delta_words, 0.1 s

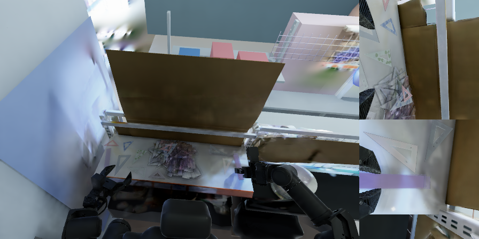R 385 1004 490, -4 86 51, 100 0 8, 27. L -266 934 464, 37 28 89, 93 -1 -38, 95. Camera 1029, 2 76 65, 100 -3 0

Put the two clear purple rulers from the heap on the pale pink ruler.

R right 1 down 6 near 3 tipnear 1 open 15
